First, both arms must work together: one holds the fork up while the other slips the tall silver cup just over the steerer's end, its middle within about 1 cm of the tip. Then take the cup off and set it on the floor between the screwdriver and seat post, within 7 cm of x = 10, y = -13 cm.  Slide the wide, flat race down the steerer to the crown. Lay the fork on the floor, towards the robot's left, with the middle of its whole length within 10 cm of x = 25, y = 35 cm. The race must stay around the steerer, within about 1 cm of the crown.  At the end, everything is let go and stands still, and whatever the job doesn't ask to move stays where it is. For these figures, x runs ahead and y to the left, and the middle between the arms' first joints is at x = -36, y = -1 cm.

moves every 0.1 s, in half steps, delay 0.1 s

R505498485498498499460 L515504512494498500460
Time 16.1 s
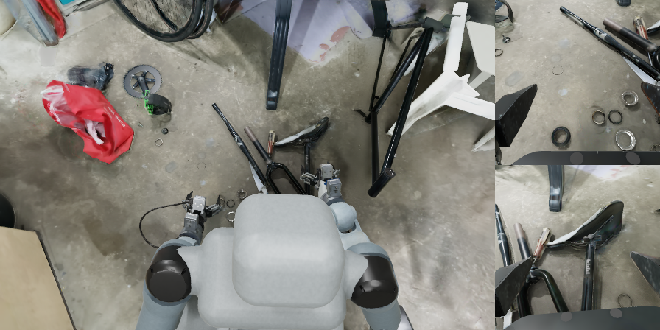C572 R568824364486558581599503515102e604767216 L464828335513559580599500484102e437751195

R510496472496496499460 L530510522487496500460
R518494456497492497467 L550504539485496499463
R522492446495490496487 L558508544483494500482e510570565
R519496452494494498500 L553502542487494500494e500562566
R516494457496494499500e544454480 L558504540485498501500
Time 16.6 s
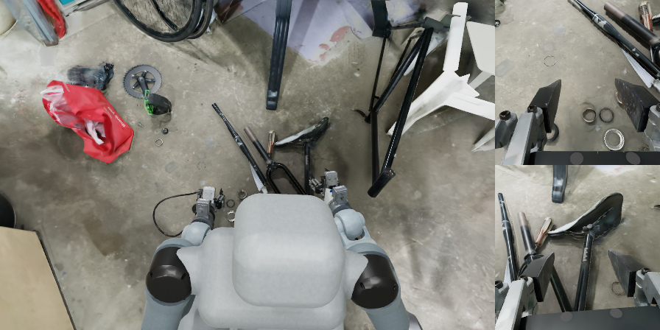C572 R572823353482561577598502521059e610760210 L473832342508571570599499490056e437762207

R516494455497492497500e550446480 L559512543480496501500
R519494452496492494500 L567510550482494498500e381554683
R511496470 L539508533488502504500e403528639
R507496479498498499500 L544508533488502504500e456526629
R507494479498496499500 L555514537482496502500
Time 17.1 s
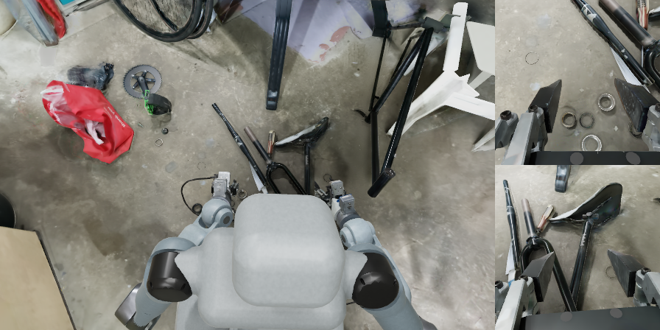C572 R575822345480563575597500525059e618750206 L485836349504582558600498495056e427773236

R509496476e525468494 L561510550482496502500
R507496486e522478499 L541504534489498500500e499514604
R502500494 L537506534489498502500e515512588
L547518534482494502500
L563514544484494498500
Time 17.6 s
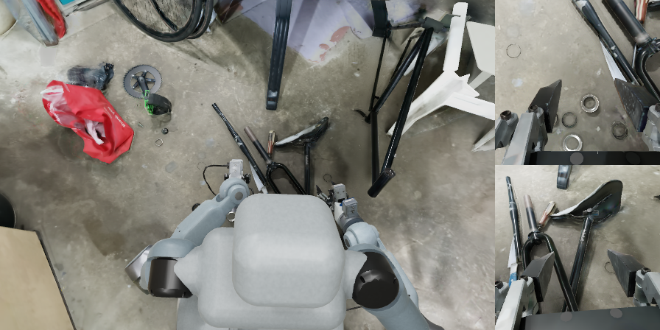C572 R576822341479564574596500527059e620746205 L499839359501590543600498501056e433779263

L561520532482490496500e554510581
L559524530486486493500e551504571
L553520523489488494500
Re512494507 L552524510491484490500
Re514494507 L562528505493480485500e527498531
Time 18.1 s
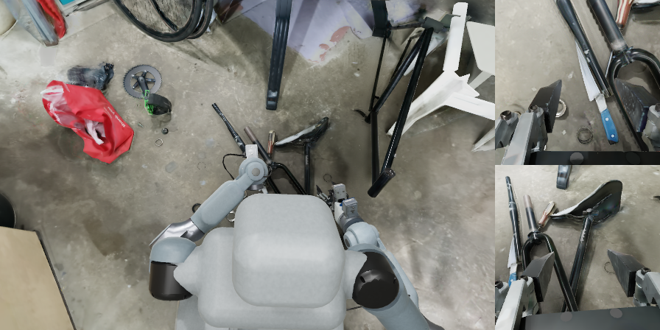C572 R577821342479564574596500526059e621746205 L512843364503594534599492512056e445782276

L550524503494484487500e506494536
L547524504498484489500
L559528500497478484500
L555526494494484487500e519498519
L549526499494482487500e512494526
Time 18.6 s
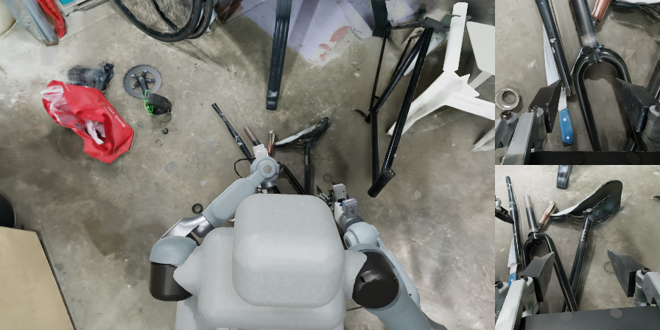C572 R576822341479564574596500527059e622745206 L528850363511595531593479530056e453782280

L550526508497480486500
L552524497497484486500
Re512494507 L543522494495486490500
Re512494507 L534520500497486490500e505494523
L532516501497488490500e495490532
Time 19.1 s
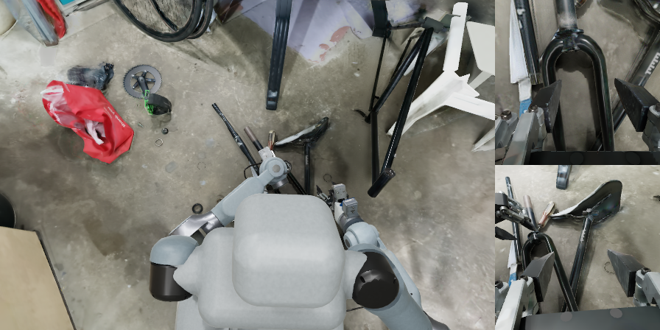C572 R576822341479564574596500527059e623744206 L540855364518594530584470545056e458782283

L518512502499494496500
L519510500499494496500
L518508498499496497500
L516508497499496497500e492490527
L515506501499494496500e486488533
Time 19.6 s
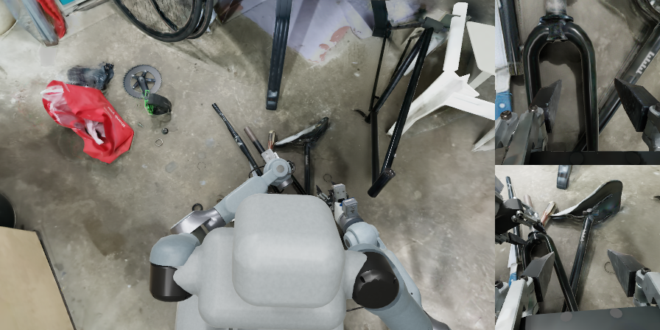C572 R576822341479564574596500527059e623744206 L545858363520593530580467551056e459781287

L509506505501496498500
L513506500499496497500
L511504498
Re509496505 L507500498e491492518
Re509496505 Le487492519
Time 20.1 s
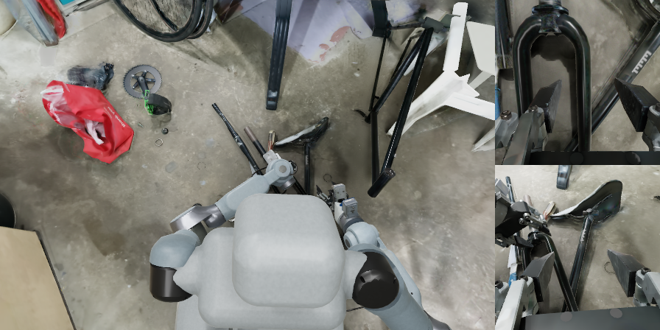C572 R576821341479564574596500527059e624744207 L547859364521593530577466553056e458780290

L497500503
hold
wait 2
L503514503
L505526508
L507540509499502502500
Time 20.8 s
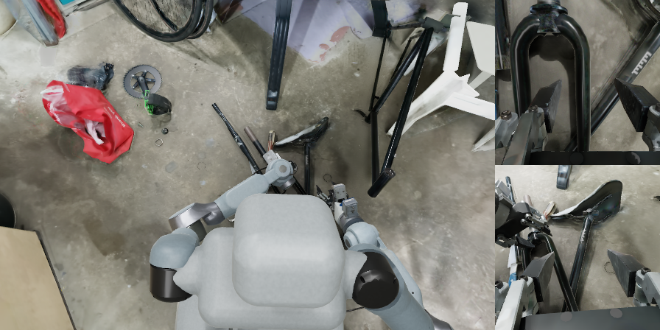C572 R576822341479564574596500527059e625744207 L547861365521593531578465553056e457779293

L509542512e511488527
L504536508e506486532
L498528510501502504500
L501526509
L504522506
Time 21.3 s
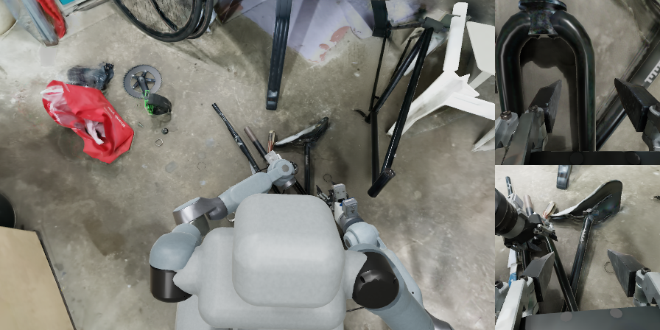C572 R576822341479564574596500527059e625744207 L549870368520593530579466552056e460777298

L503518503
L503516503e501490522
L503508503e496488524
L497508508
L498514506
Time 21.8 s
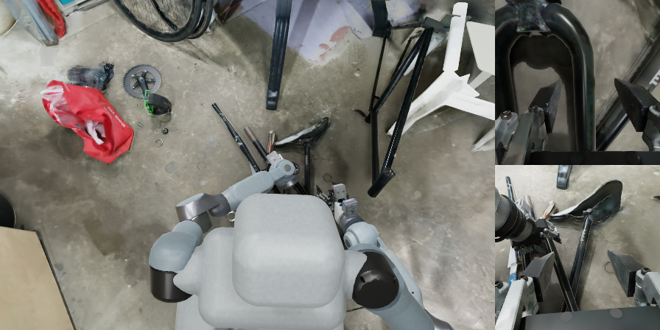C572 R576822341479564574596500527059e625744207 L550872368520593530579466552056e462775300

L501516503
L504508501500502500460e500494513
L500502500500502500460e496494511
L497498503500500500460
L502496507501500498474
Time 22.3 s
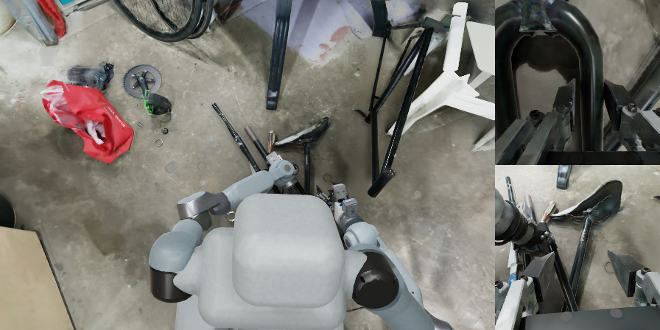C572 R576821341479564574596500527059e625744207 L550875368520594529579467551027e462775301

L502496507501500498474
L502496507502500501474
L502496507
L500496506
L500496506
L500498506
L501498504
hold
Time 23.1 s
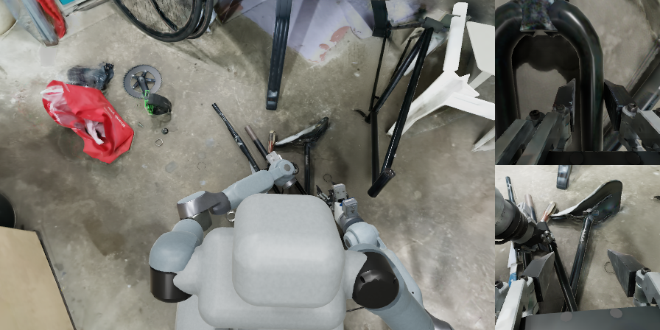C572 R576821341479564574596500527059e625744207 L550875369520593530579467551027e462775302

hold
hold
L503488499
L502476501
L497452501501504498490
L495434502501508498490
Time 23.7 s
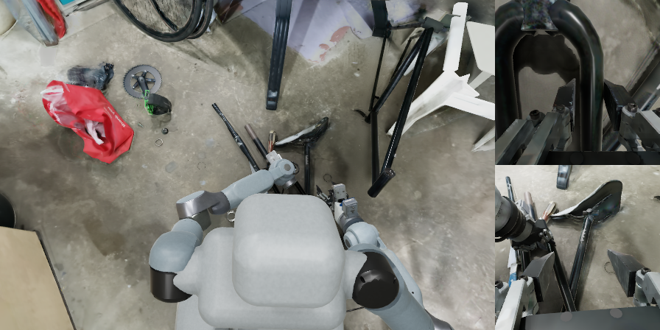C572 R576821341479564574596500527059e625744207 L548871368519594529580468551026e459774303

L488426504500514500490
L483424507502518501490e447476528
L485442507503514499490e455478524
L473452505504520501490
L458456498502526505490
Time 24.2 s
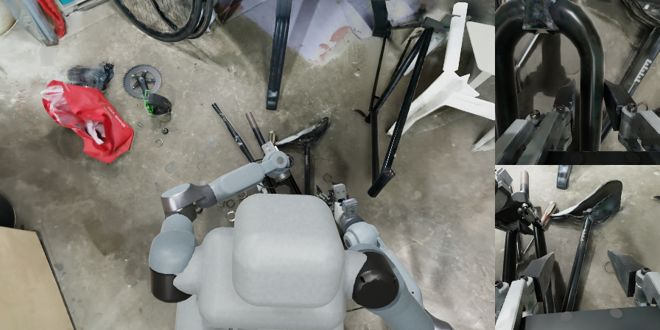C572 R576821341479564574596500527059e625744207 L542857369521594528587469538026e447769307

Re509496505 L463464502503520503490
Re511494506 L460468505503522503490
L452470498503532503490
L456478503503524503490
L452478504502522505490
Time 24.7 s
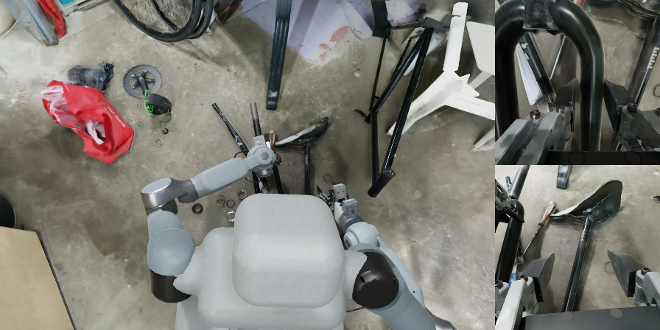C572 R576821341479564574596500527059e626743208 L528850371521594526595473518026e434763310

L450472497502530505490
L457476502503522503490
L451478506502522505490
L449474499502530505490
L454478505503522503490
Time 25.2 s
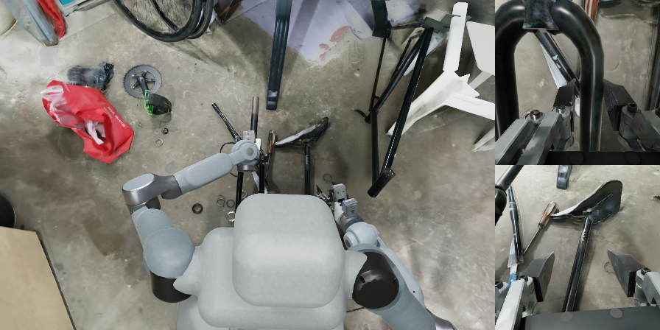C572 R576822341479564574596500527059e626743208 L515845370523595521597478493026e422755311

L450478508502522505490
L447474500502530505490
L454478505503520503490e458442517
R498502499498498499500 L446480508505522504490e455432518
R494502500 L442476502505534504490
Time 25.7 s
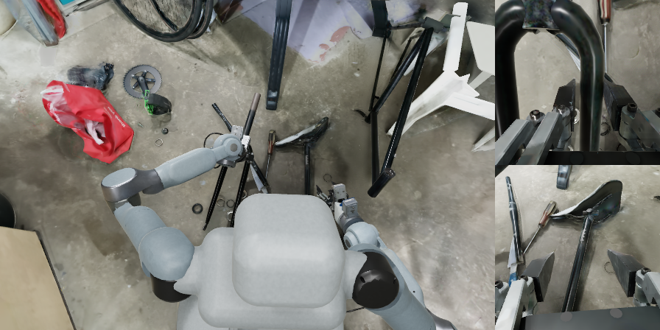C572 R576822341479564574596500527059e626743209 L503841371525595519594481471026e411744312

R496502501 L454482503502520505490
R477510500498490499500 L456486503503520503490
R460520500497484497500 L455484496504534499490e465408521
R444530501497478497500 L437486503506532502490
R436534500496476499500 L437488509507526505490
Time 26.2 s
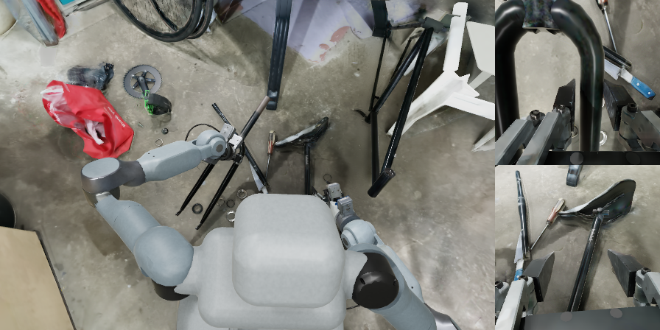C572 R568824342472565570593500537059e628746213 L489837372528595516583485446026e402728314

R444532501495478496500 L458490500504522501490
R442532501495478496500 L462490499502522501490
R438532501495476496500 L459490502504522499490e486448503
R436536500495476496500e509526558 L456488505506522500490e486446503
R463522504499486497500e509514541 L468492506504512501490
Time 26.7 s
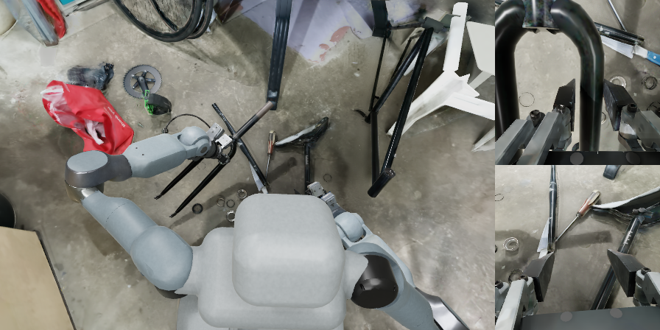C572 R552832342460569561583499556059e629753224 L480835371531594513568487428026e398716314

R461522501497484497500 L471492504502512501490
R445530499495478496500 L467490503503520499490
R435532502497476497500 L457488508504520499490e494452504
R463522502497486497500 L469492510504510501490e502456511
R463526502496488499500 L469492508504512501490
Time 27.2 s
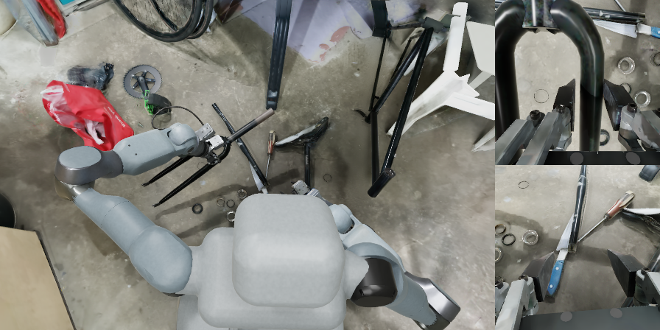C572 R540838342453571552573499568059e628758235 L472834371532594510557489419026e396708314

R448534503497482497500 L471490504504520499490
R438540501495480496500e487528561 L460490505504522499490
R465524502496488499500e497512544 L469492510504510499490
R466528500498488499500 L471492509503510499490e499476502
R452540498497486497500 L469490504503520499490e499474502
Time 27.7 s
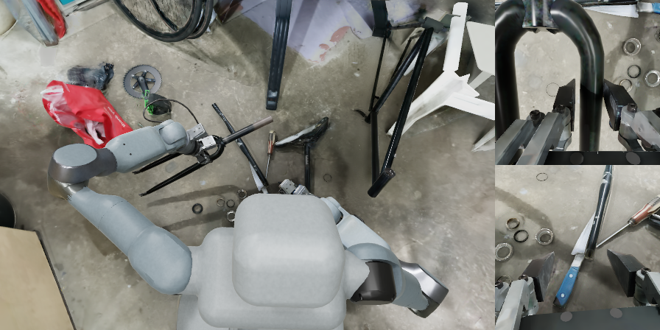C572 R529845343447573544563499577059e625764245 L465833370535594506542490410026e395702314

R441546500497484497500 L459488509506522500490
R465530502499490497500 L473492511504510499490
R470534502497492497500 L474492508503510499490
R455544501497488497500 L468490506504520499490
R442548501496486499500 L461488507504522499490
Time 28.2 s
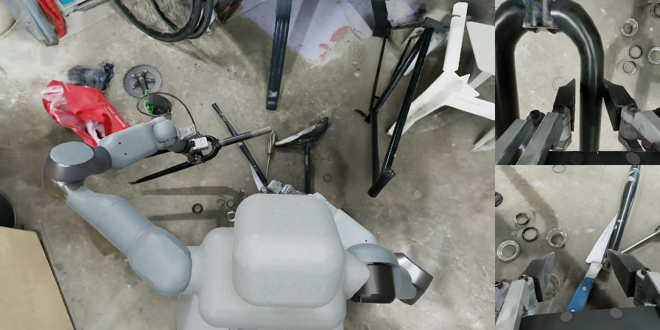C572 R516854343444575536554500584059e619770253 L458831369535594502523493403026e394699313

R468534499498492499500 L471492511504510499490
R476530502499494497500e485508531 L478492509504508499490
R472534501497492497500e483510536 L479492505503512499490
R466530500498492499500 L478492507503512499490
R475526499499494497500 L477494511504508499490
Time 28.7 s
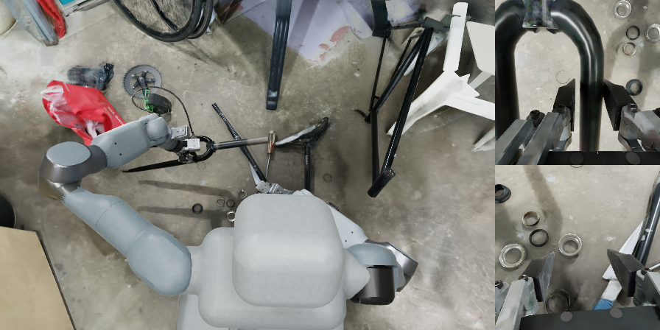C572 R507861343442575531548500588059e613774261 L451830369535594499510495401026e393697312

R482524498499494497500 L484492509503506499490
R485518501 L489494507503504499490
R489516500498496499500 L491494507503502497490
R490514498 L493494508503502497490
R491512501 L491494507501502498490
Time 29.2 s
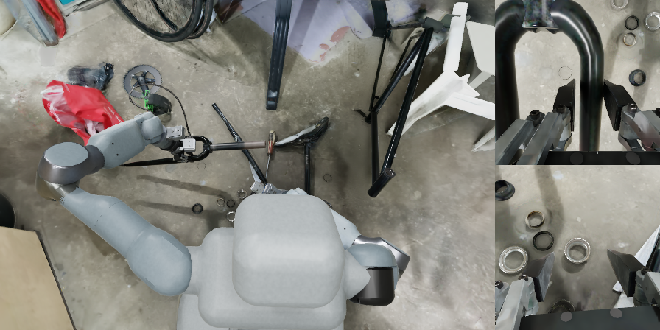C572 R502865343441576528544501590059e609776265 L448829369535594498503497400026e393696311

R490512498499498497500 L493494508501502498490
R490512498499496497500 L492496510503502499490
R494510500 L495496509
R500506500 L500496506
L502496507
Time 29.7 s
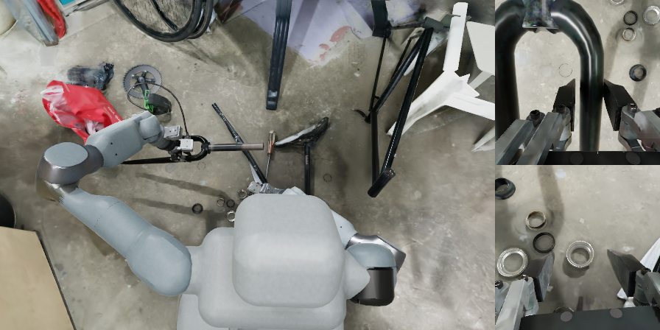C572 R501867343441576527543501590059e607776266 L446829370535594498501497400026e393696311

L502496507
L502496507
L502496507
L502496507
L502496505
L501496504
L501498504
hold
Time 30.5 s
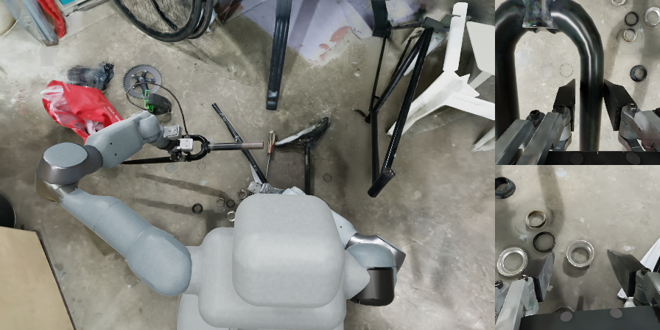C572 R501867343441576527543501590059e607776266 L446829370536593498502497400026e393696311

hold
hold
hold
R492512504
R487522508
R485532507
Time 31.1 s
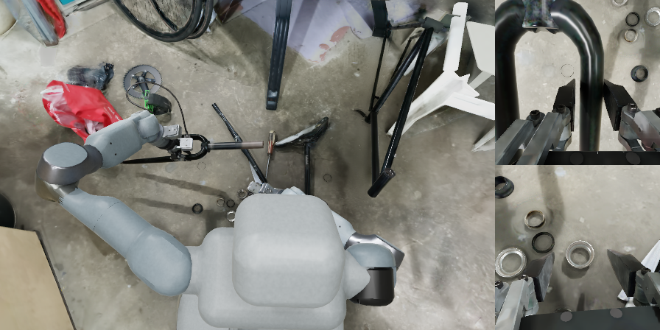C572 R499869344441576527543501590059e605777267 L446828370536593499502498400026e393696311

R487534508
R492530505
R494526504
R499524504
R497520501
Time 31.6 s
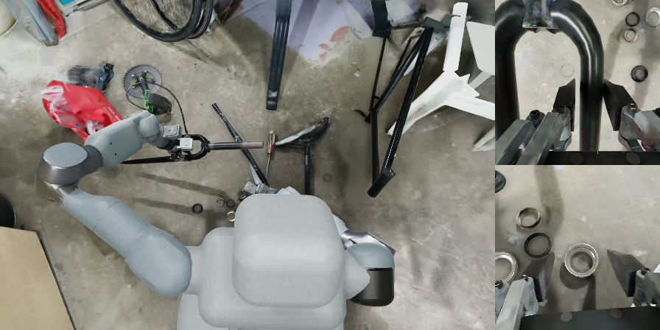C572 R496876345441576527543501590059e600779269 L446829370536593498502498400026e393696311

R499516504
R497512503
R499512502
R500514500
R502514501
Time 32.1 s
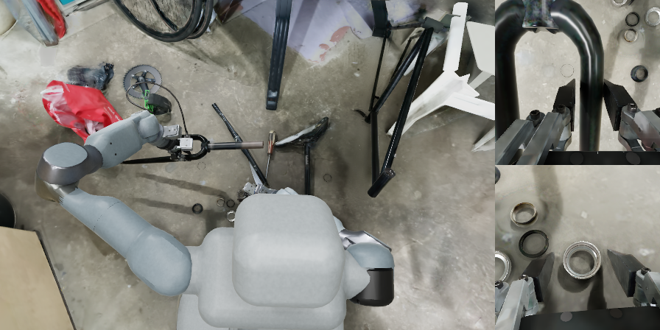C572 R496879346441576527543501590059e598780270 L446829370536593498502498400026e393696311

R502508501500500500460
R502502501500500500460
R500498500500500500460
R500498500500500500460
R500500500500500500460
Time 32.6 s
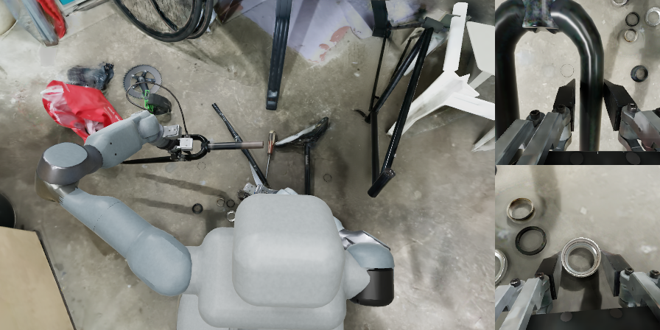C572 R496880346442577527543501590041e598780270 L446829370536593498502498400026e393696311

R500498500500500500460
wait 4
R500488500
R500476500
R501460503500504506490
R505448504498506510490
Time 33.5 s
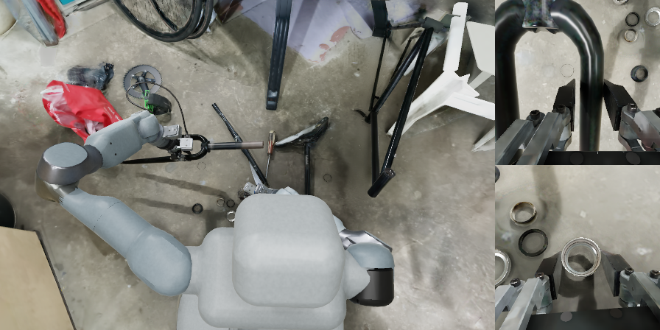C572 R496876346441576527543502590041e600779269 L446829370536593498502498400026e393696311

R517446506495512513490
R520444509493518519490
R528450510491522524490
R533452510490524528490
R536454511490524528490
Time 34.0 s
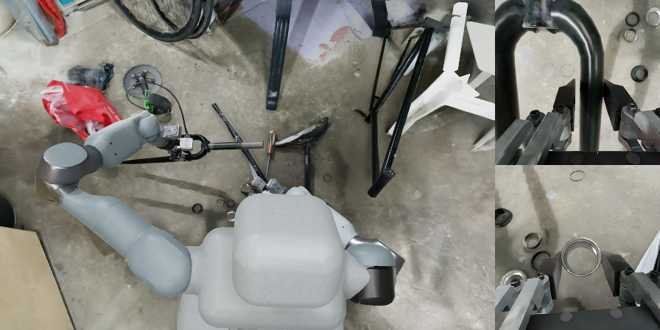C572 R502862348432566532555517582041e606777261 L446829370536593498502498400026e393696311

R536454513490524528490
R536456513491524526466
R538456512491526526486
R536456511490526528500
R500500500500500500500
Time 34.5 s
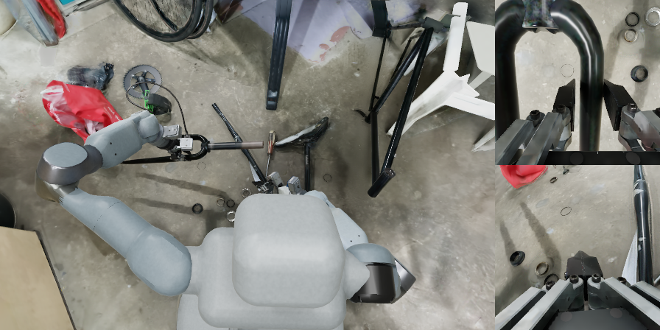C572 R510850352425550543564540566000e610775252 L446829370536593498502498400026e393696311

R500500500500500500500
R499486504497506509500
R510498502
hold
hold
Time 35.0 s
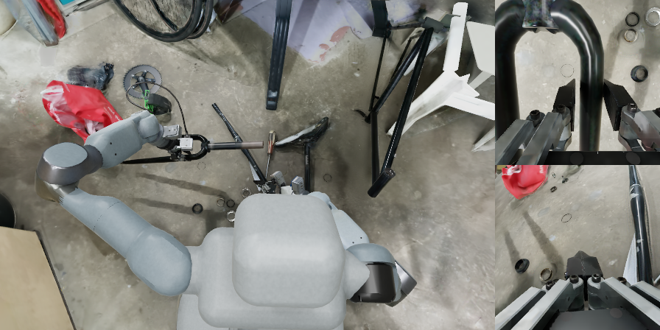C572 R510850352425550543564540566000e610775250 L446829370536593498502498400026e393696311

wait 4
R499504497501496496540
R498508495503494491540
R495514492505490485540
R491516490507486481530
R488518491508482477517
R486518491509480476508
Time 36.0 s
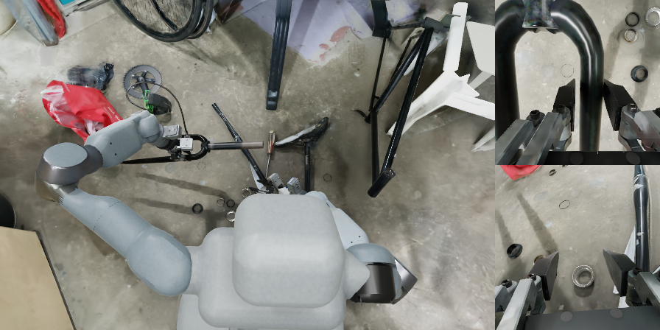C572 R509855349429560538562528573057e611775253 L446829370536593498502498400026e393696311

R487518489511482476500
R487518489511482476500
R488522487509480476500
R486520491509482476500
R488518493506486483500
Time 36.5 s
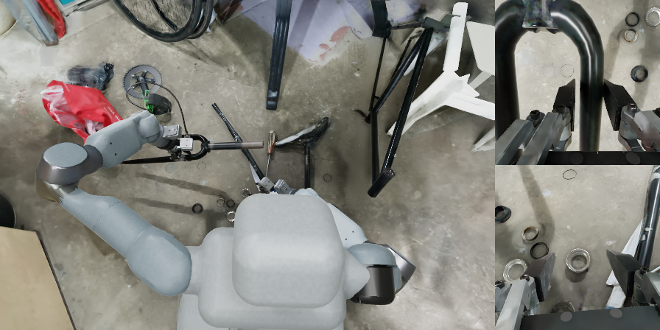C572 R508861346439573532554508584058e611775259 L446829370536593498502498400026e393696311

R486514493505490491500
R496518499505492491500
R497516497503494492500
R496512501502496494500
R496512501
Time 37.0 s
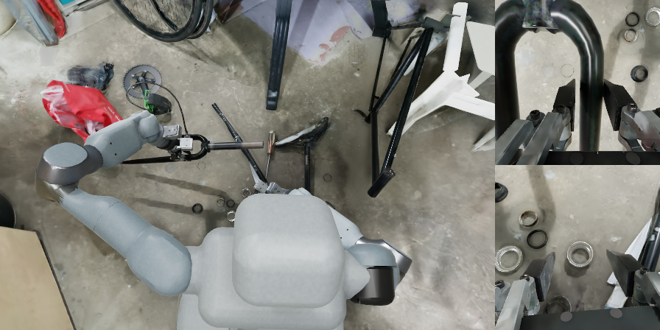C572 R506865344442576530549502587058e610775263 L446829370536593498502498400026e393696311

R497514501
R499514502501498496500
R499508502
R497500503
R499498504
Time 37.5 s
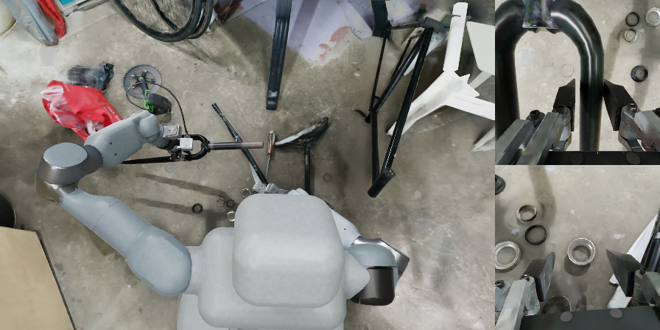C572 R506867344443577530548502588058e609776263 L446829370536593498502498400026e393696311

R499498504
R499498504
R499498504
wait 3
R492510505
R486520510
R484530509
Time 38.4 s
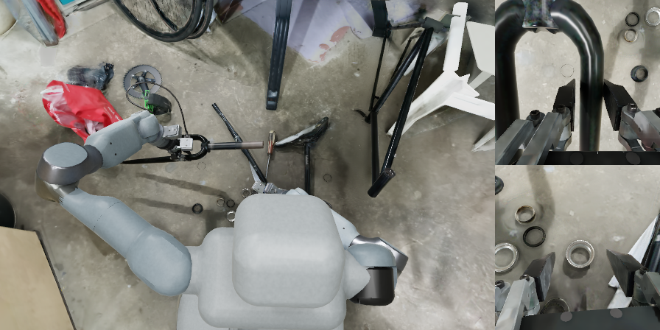C572 R504869345443576530547501588058e607776265 L446829370536593498502498400026e393696311

R488534509
R491530507
R496526505
R499524504
R499520502
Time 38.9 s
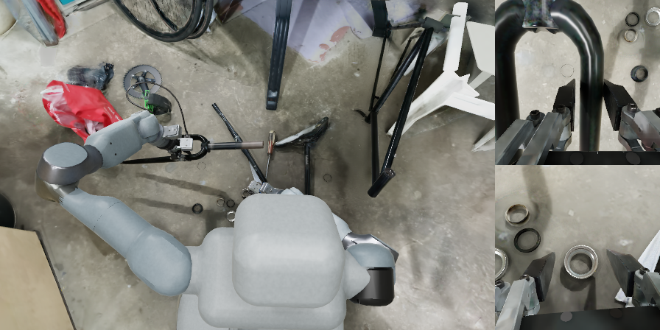C572 R501875347443576530548501588058e602778267 L446829370536593498502498400026e393696311

R499518502
R499514502
R500514500
R500516500
R502514501
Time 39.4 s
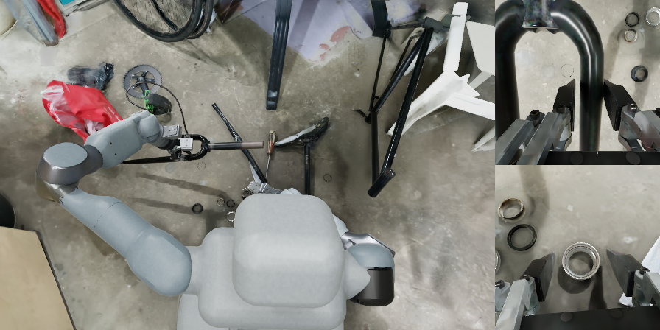C572 R500879347443577530548501588058e600779268 L446829370536593498502498400026e393696311

R504508501500500500460
R502502501500500500460
R501502498500500500460
R501500498500500500460
R501500498500500500460
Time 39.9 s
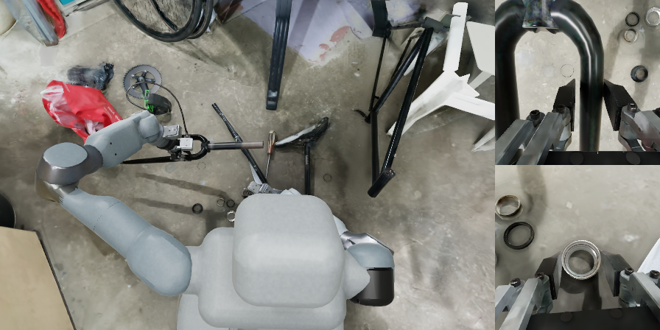C572 R501880348443576530548501588041e600779268 L446829370536593498502498400026e393696311

R501502498500500500460
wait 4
R500488500
R500476500
R501458503499504504490
R505448504498506510490
R514442509496512516490
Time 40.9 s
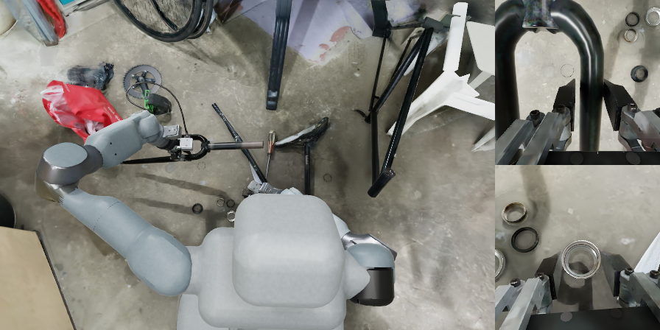C572 R502872348441575531550504586041e603778265 L446829370536593498502498400026e393696311

R519442511493516519490
R523444513493520525490
R529448513492524529490
R535454510490524528490
R531452513492524529490
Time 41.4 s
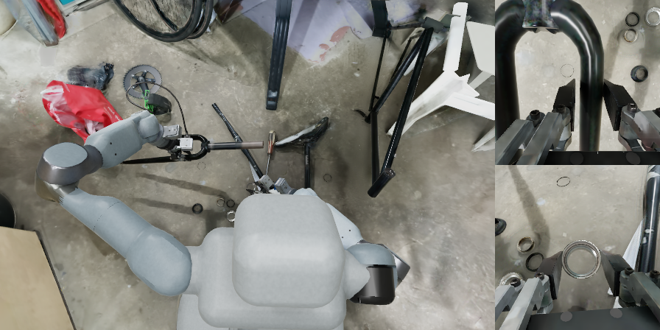C572 R508859350431562538563524574041e609776256 L446829370536593498502498400026e393696311

R531450515492524527490
R532452512492522527490
R531450513492522529490
R533454514492524529490
R533452514492524529490
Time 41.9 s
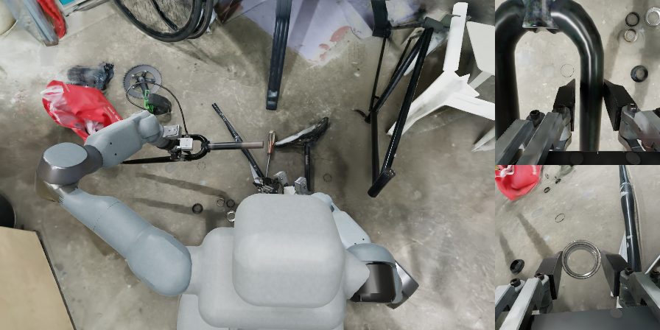C572 R515848354426548548567544559041e611774246 L446829370536593498502498400026e393696311

R532454512490524528490
R532452512492524527490
R530452511492522527490
R528452512492522529490
R529452515492524529490
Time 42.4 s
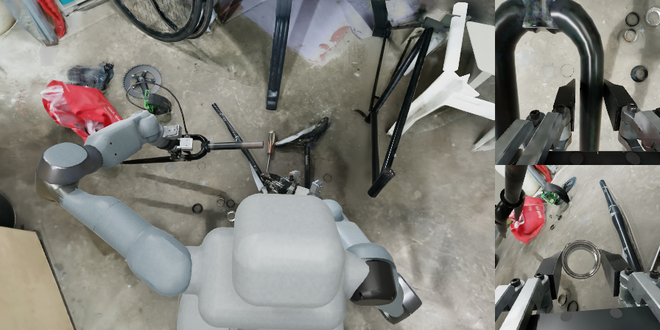C572 R523836356427534560564566540041e610773236 L446829370536593498502498400026e393696311

R528452512492524529490
R528452510492524529490
R529450513492524529490
R529450513492524527490
R529452513492524527490
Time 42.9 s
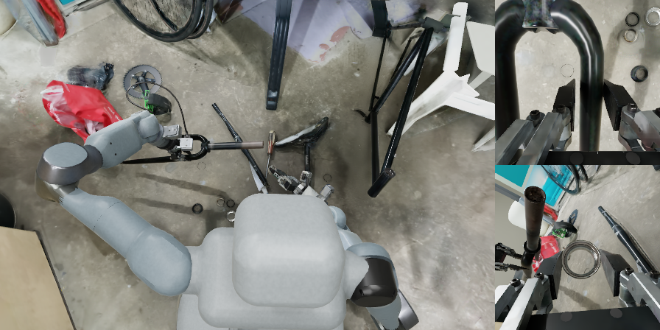C572 R530825359435521573551583521041e604772227 L446829370536593498502498400026e393696311

R527452514492522529490
R515452524492522529490
R505450534492524527490
R489450543494522528490
R482454549495520526490
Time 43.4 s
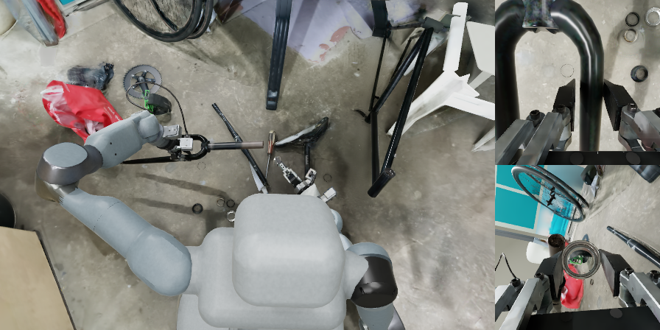C572 R532814365447512584530595505041e596773221 L446829370536593498502498400026e393696311

R486468538496514516490
R494476523499506508490e505506515
R496484516501504504490e522502516
R491486514501502504490
R489486513500502506490
